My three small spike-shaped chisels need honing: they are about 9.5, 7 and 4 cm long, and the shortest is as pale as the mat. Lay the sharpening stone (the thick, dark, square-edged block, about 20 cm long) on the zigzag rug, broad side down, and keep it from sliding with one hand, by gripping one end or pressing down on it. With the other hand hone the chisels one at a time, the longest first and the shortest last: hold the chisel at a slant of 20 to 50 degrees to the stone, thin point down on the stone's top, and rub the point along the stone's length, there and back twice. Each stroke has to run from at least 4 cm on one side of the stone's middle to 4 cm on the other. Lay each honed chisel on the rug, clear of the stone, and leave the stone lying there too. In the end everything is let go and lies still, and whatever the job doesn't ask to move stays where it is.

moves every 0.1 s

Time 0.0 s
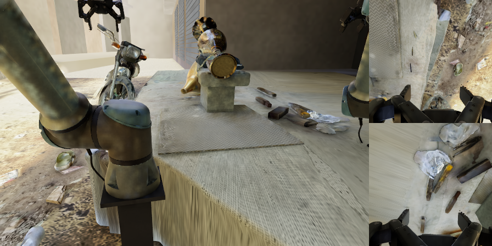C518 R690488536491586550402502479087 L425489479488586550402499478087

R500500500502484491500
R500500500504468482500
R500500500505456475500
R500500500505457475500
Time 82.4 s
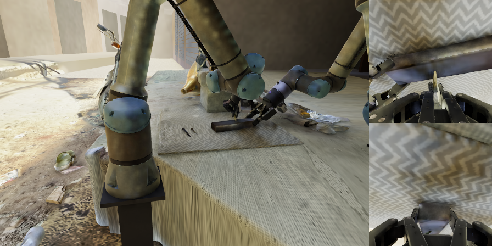C518 R572583496429567478530500405057 L555575499498576565400500497010

L485500495
L485500495502500500490
L489499496
L488499496
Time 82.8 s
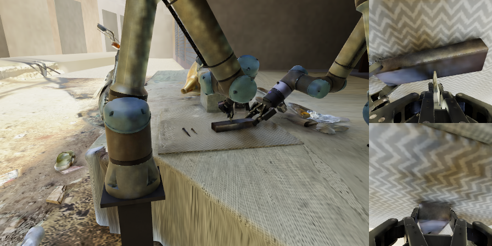C518 R572583496429567478530500405057 L550575497498575567400500497010

L488499496
L485500495501500500490
L485500495
L484500495502500500490
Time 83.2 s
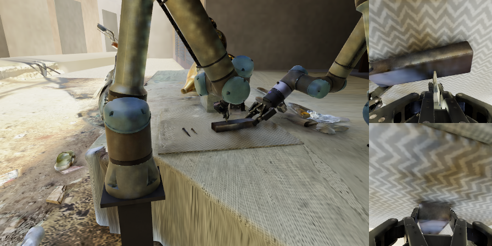C518 R572583496429567478530500405057 L544575495498574567400500497010

L484500495
L489500496
L498500499501500499490
L507500502
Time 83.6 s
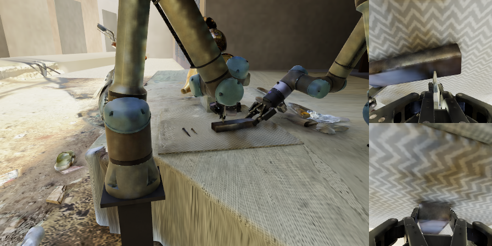C518 R572583496429567478530500405057 L541575494498573568400500497010

L512501504502499500490
L515500505
L516500505
L516499505501500500490
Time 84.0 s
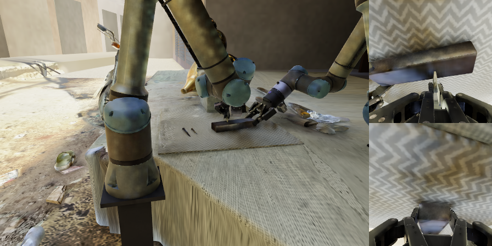C518 R572583496429567478530500405057 L546575496498572569400501496010

L510500503
L510500503
L512500504501500500490
L517500505
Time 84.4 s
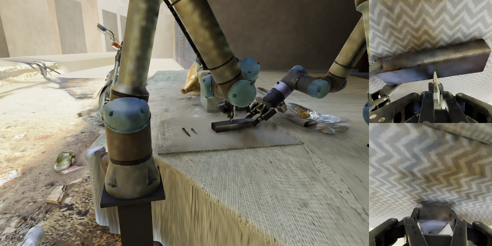C518 R572583496429567478530500405057 L551575497498571570400501496010

L516499505502500500490
L516499505
L516500505502500500490
L513500504
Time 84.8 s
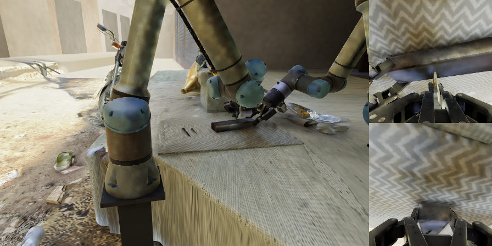C518 R572583496429567478530500405057 L556575499498570571400501496010

L512500504
L513499504501500500490
L516500505
L515500505502500501490
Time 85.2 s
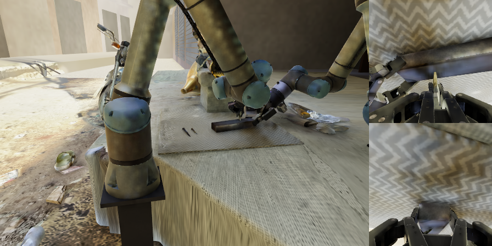C518 R572583496429567478530500405057 L561575501498569572400501496010

L516500505
L516500505
L512500504501500500490
L502500501
